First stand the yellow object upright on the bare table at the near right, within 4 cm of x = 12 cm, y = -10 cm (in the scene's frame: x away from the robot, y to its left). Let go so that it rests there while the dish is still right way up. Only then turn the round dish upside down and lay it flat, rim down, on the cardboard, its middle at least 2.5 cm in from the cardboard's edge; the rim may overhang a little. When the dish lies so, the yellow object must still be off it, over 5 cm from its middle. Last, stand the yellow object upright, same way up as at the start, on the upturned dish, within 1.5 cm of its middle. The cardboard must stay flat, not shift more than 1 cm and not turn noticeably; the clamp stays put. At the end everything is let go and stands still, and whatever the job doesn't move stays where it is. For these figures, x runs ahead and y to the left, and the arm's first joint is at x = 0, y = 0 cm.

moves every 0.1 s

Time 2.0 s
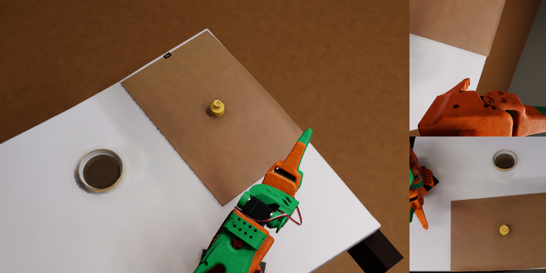C563 R537698336541571557464570438115

R497500507505503505460
R494501515510505511460
R491502518510504513460
R490503517509504514461
R489503516509504514473
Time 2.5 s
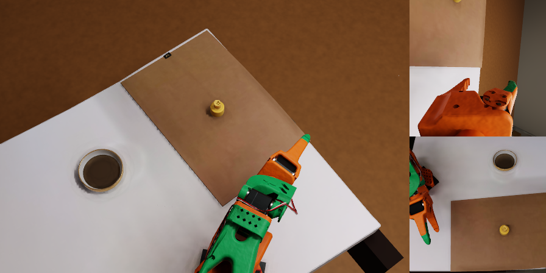C563 R535697343534567566446572456054

R488503516509504514486
R488504516508503515500
R487505515507503515500
R485505515507503516500
R485504516507503516500
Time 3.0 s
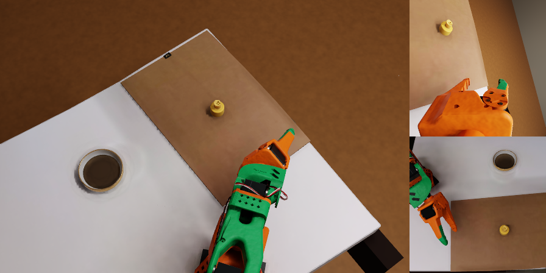C563 R529699351522563575424559473046

R484505515506502516500
R483504515506502516500
R482504514505502516500
R482504514505502516500
R481505513505502517500
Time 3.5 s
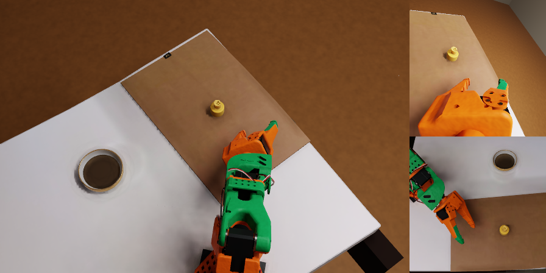C563 R521701358510558581408537484046

R481505512504502517500
R482505511503502516500
R484504510502501514500
R485504508501500511500
R490502504501499506500
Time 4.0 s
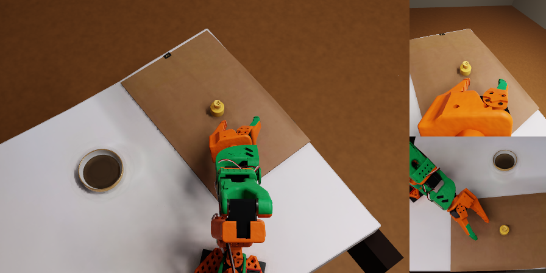C563 R514703363500555583402515490046

R492502503501499505500
R491503504500500506500
R490503504500500506500
R491502504500500506500
R490503504500500506500
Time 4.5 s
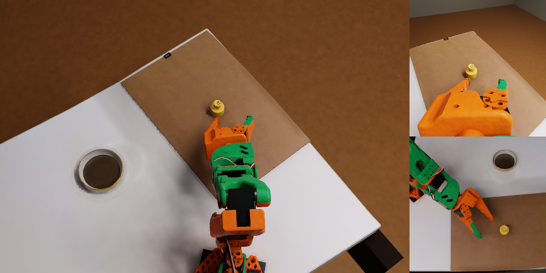C563 R511704364496554584401505491046

R491503504500500506500
R494502502500499503500
R496501501
R496500501
R496501500
R496501500
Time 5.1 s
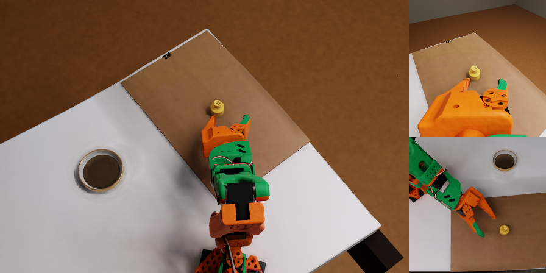C563 R510704365494553585400502492046

R497501501
R498501500
hold
hold
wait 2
R498503503493500500500
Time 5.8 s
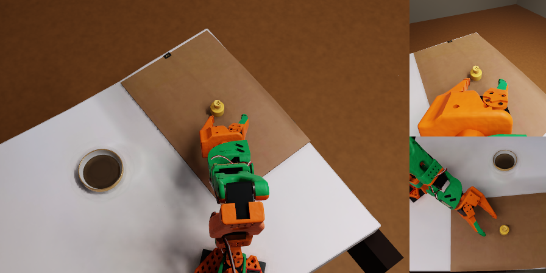C563 R509704365493554584400501491046

R497505507487500499500
R497506509486499498500
R498507509485499498500
R498507509485499498500
R497506510486499499500
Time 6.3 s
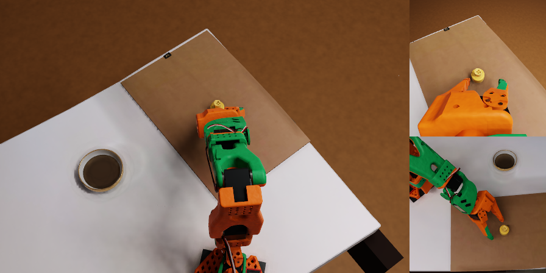C563 R508708370493575566401501489046

R498504506491500499500
R499504505495499499500
R499506504493499499500
R499506504493500499500
R498504505495500499500
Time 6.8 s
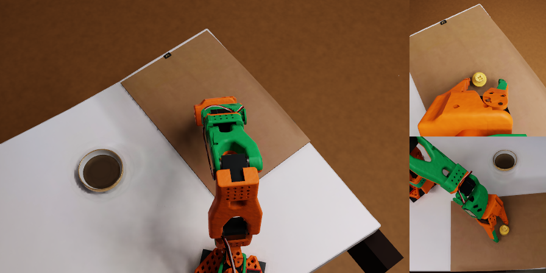C563 R507710373494583556401501489046

R499505504495500499500
R499505504496500499500
R500505503497500499500
R500503501
hold
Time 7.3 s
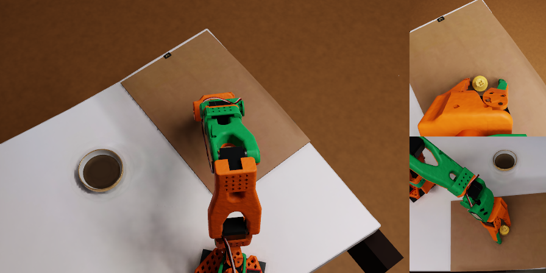C563 R507712374494585552401501488046

hold
hold
R501500499499500500463
R501500499499500500463
R500499500500500500474
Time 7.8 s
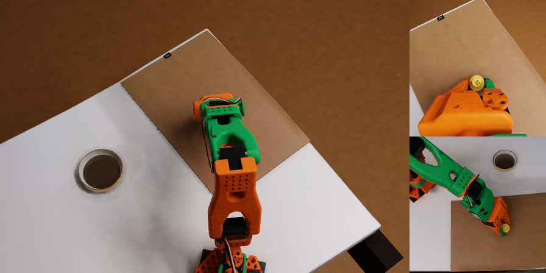C563 R507713374494586551401501488023

R500498500500500500487
R501485500500500500487
R500470501501500500487
R500477503
R500492502
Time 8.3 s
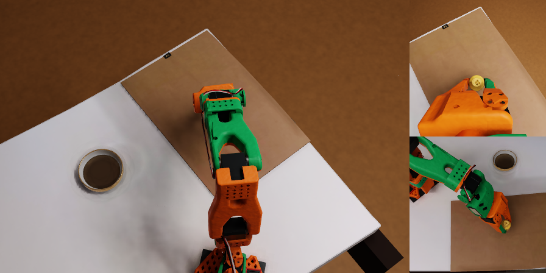C563 R507706374494586551401500488023

hold
hold
R514498494500505500490
R528498488500511500490
R532499487499513500490
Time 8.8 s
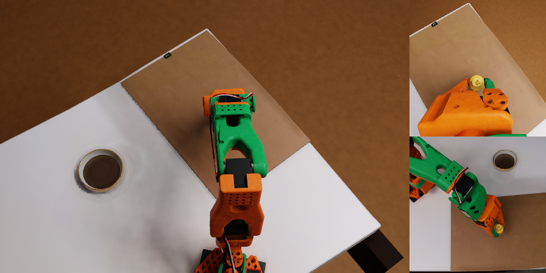C563 R513705371499587550400500497023

R531499484499513500490
R532498481500514500490
R528500482500513500490
R527499480500514500490
R528499477500516500490
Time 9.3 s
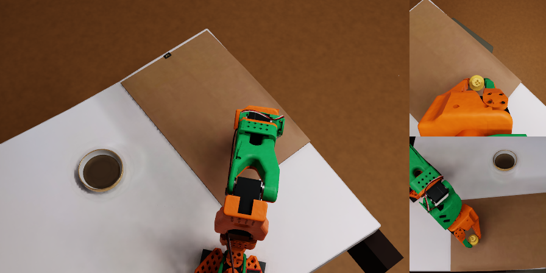C563 R527704361510587548402500520023

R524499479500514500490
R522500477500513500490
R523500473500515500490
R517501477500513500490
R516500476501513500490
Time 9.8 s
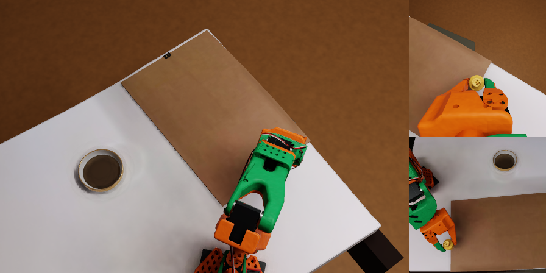C563 R538704350522586546409501542023

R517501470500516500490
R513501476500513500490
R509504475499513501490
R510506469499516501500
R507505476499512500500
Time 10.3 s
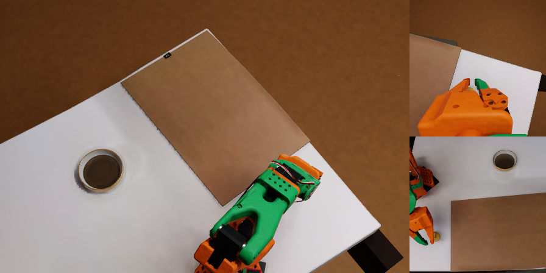C563 R544705337533586540422501563008

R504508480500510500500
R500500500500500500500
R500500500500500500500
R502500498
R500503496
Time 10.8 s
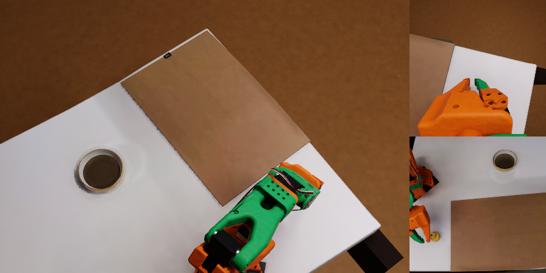C563 R544706335534586538425500566008

R501501498
R501501498
R501499498500501500540
R501497498500502500540
R492493506501494500528
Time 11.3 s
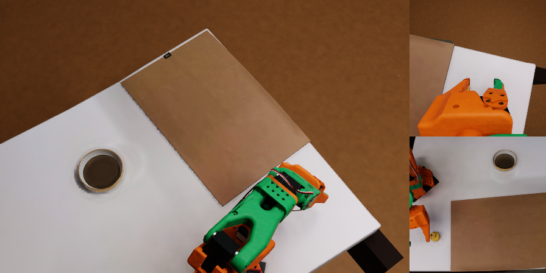C563 R544705335534586538425500566043

R483492514500486500509
R479493518501483500500
R478496516501483500500
R477498514500482500500
R476498513500483500500
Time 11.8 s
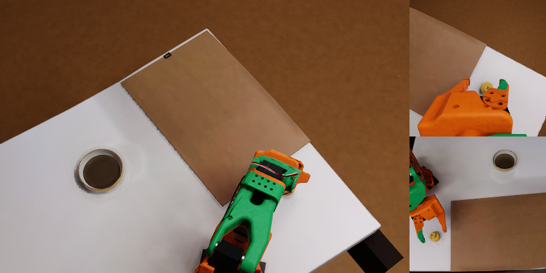C563 R533703342521586546409500541047

R475499511500483500500
R474499510501482500500
R485500505500490500500
R486500503500491500500
R483500504500489500500
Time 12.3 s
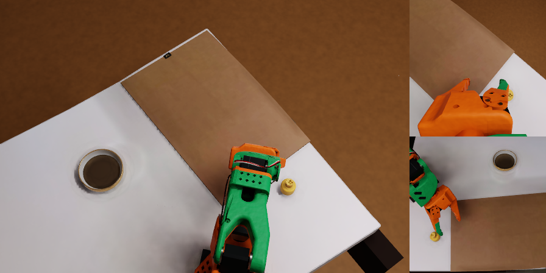C563 R523703346509586550402500518047

R483500503500490500500
R491500502500494500500
R492500501500495500500
R490500501500494500500
R490500501500494500500
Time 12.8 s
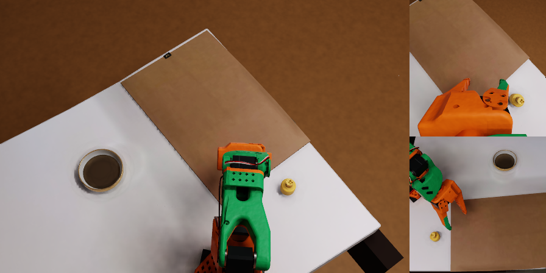C563 R517703347503586551400500506047

R492500501500495500500
R492500500500495500500
R492500501500495500500
R492500500500496500500
R495499501
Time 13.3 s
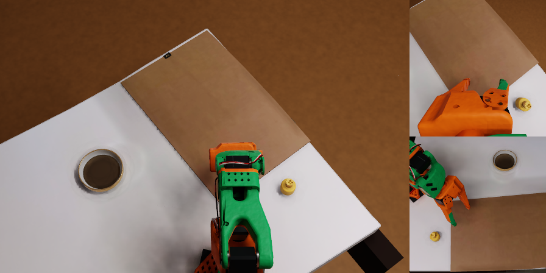C563 R514703347499586551400500498047

hold
hold
hold
R510499499501506500500
R520500496500513500500
R526502493499517500500
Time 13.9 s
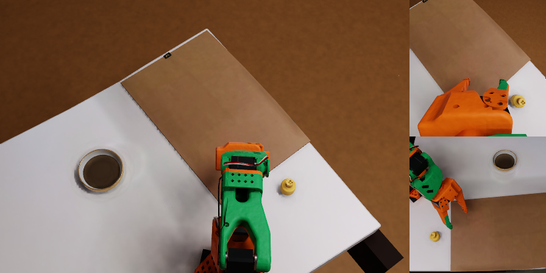C563 R518702347505585552400500508047

R526502491499517500500
R525503488499518500500
R524503488499518500500
R523505486498518500500
R523506484498518501500
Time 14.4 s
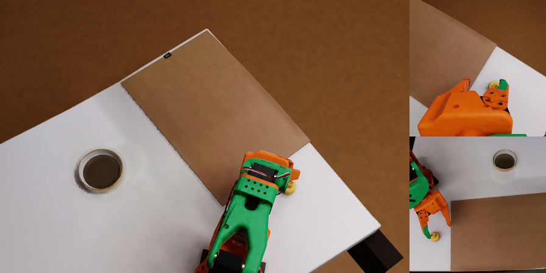C563 R531703341520586548408500538047

R518512486499514500500
R512515490500510500500
R509514493499508500500
R505513495499505501500
R502512496
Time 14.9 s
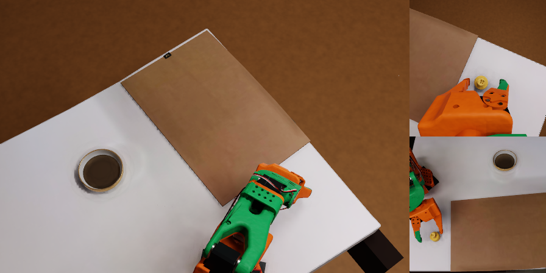C563 R536709338526586544414500550047

R501511497
R501510497
R501506497
R501506497
R501508498
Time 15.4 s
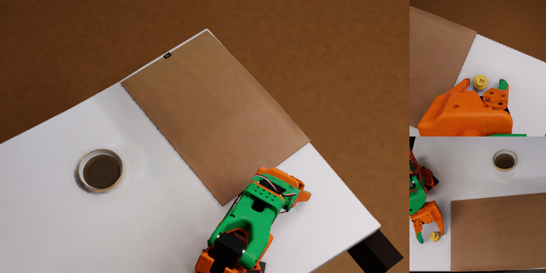C563 R536712338527586544414500551047

R500509498
R500506497
R500503497
R501501498
R501501498
R501501498
R501502498
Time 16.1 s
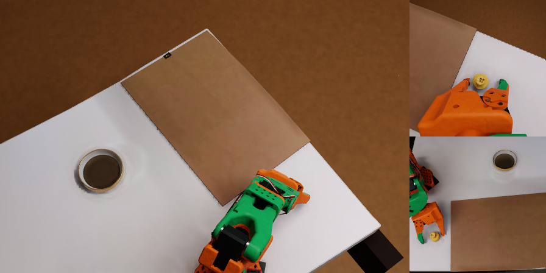C563 R536714338527586544414500552047

R501501498
hold
hold
R500501499500501500461
R500500499500501500461
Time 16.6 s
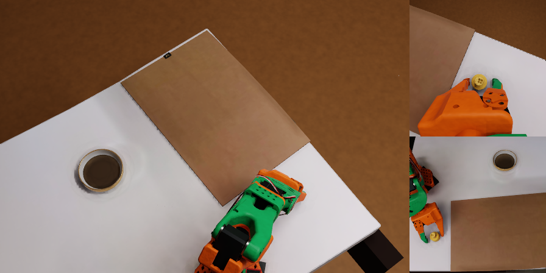C563 R537714338528585544415500553029

R499500500500500500473
R498500501500499500487
R499485500499500500487
R500471500500500500487
R502477504503500498490
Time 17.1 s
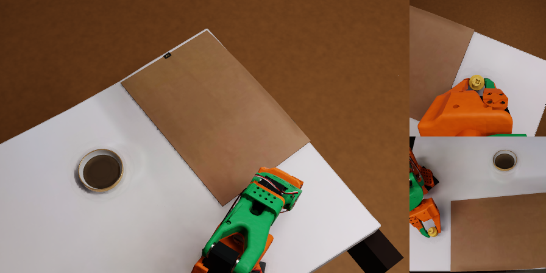C563 R536709336526588541415500553023

R502491504503500498490
R501497502
R501497502
R501497503
R500497503
R500498501
hold
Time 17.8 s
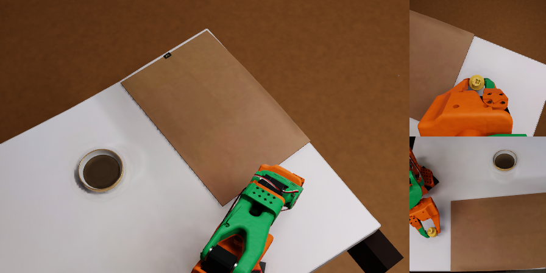C563 R537707336527587542415500553023

hold
hold
R508497493500507500490
R515494486500514500490
R517496482500517500490
R516499481500517500490
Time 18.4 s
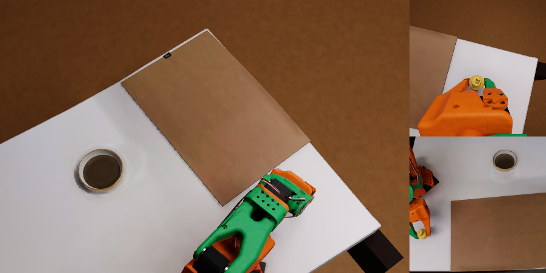C563 R542705332534586538426500567023

R511507485500513500490
R506514489499509501490
R503514491499506501490
R501510493499504501490
R501509496
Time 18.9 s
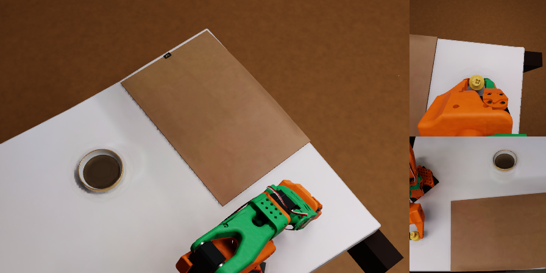C563 R545709328539585534435500576023

R500509497
R499510496498502502490
R500509497
R499509497
R499509497
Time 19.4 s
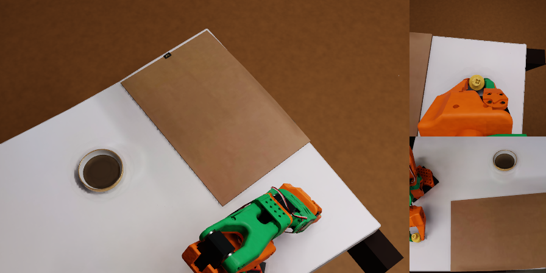C563 R546712327539586533435500576023

R499508497
R499505497
R498503497
R497503496
R498503497
R499503497
R498503497
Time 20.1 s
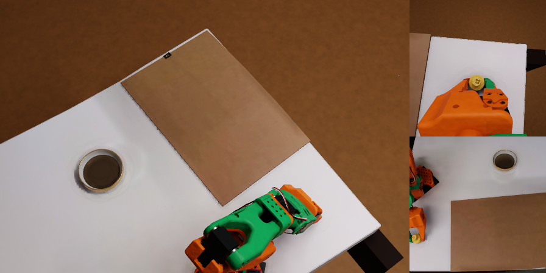C563 R546713327540585534436500577023

R498502498
R499502498
hold
R499501499
hold
hold
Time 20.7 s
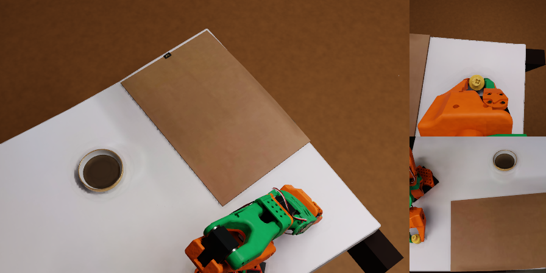C563 R546713327541585534436500577023

R499499500500500500540
R498497501500499500540
R498492501500498500540
R499485504501498499540
R499474512503493497531
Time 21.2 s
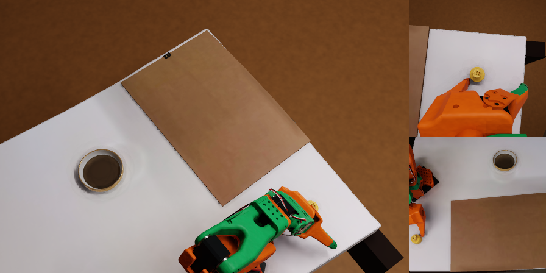C563 R544712326536588530435500576082

R499465521506489494518
R495471527508485493505
R491480529508482493500
R487486528508482495500
R485488527508482495500
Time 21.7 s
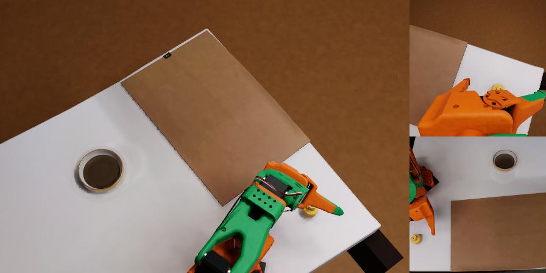C563 R538703337531583546417500556094

R481490527508482496500
R480491526509482496500
R477493525510482497500
R475495523509482498500
R473496520508482498500
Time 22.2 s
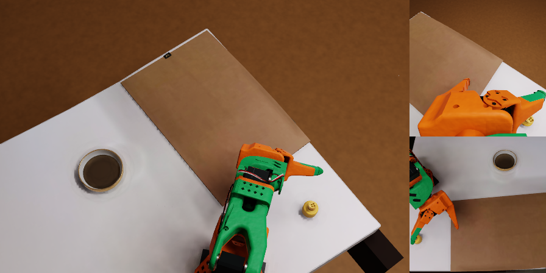C563 R527701349518574564404499527094

R471496518508482499500
R469497516508482499500
R468497515508482500500
R466498513508482501500
R465498511508482501500
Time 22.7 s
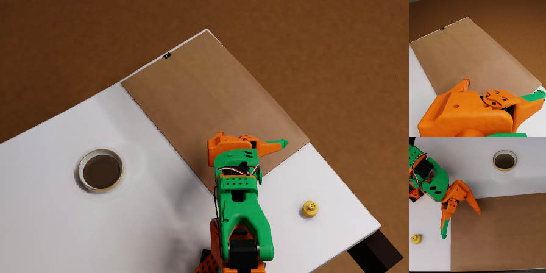C563 R511701356496567575400499495094

R464499507508482501500
R463498505508482502500
R462499502508482503500
R461499500508482503500
R461499498507482503500
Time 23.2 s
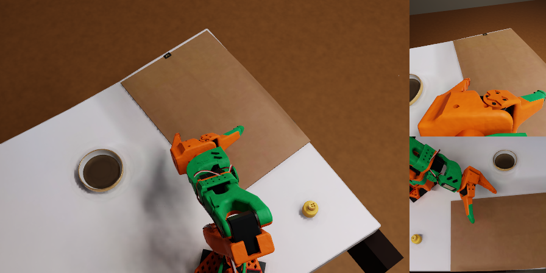C563 R493703356470558576407498464094

R461499496507483504500
R476497498505490504500
R475496496505489504500
R466496493507485505500
R474496495505489504500
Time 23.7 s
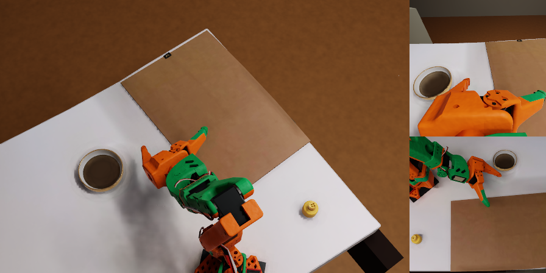C563 R480705353451553570417498444094

R475496493505489504500
R466496489506485506500
R474496491505489505500
R477496490504490505500
R473497487505488506500
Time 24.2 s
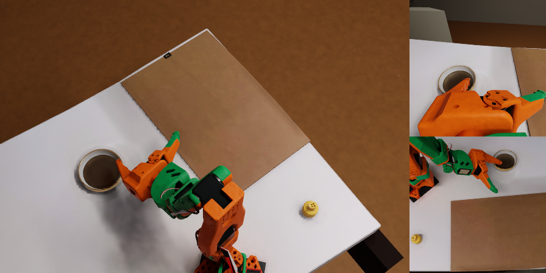C563 R468706347436547561430497429094

R474497487505488506500
R483496494503493504500
R486495495502495504500
R484495492503494505500
R485495492503493505500
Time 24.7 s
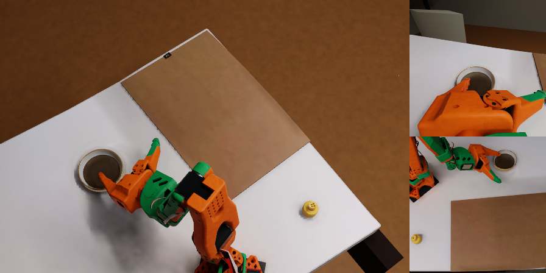C563 R462707342428543554439497421094

R487494494503495505500
R488494495502495504500
R488495495502496504500
R489495495502496504500
R489494495502496504500
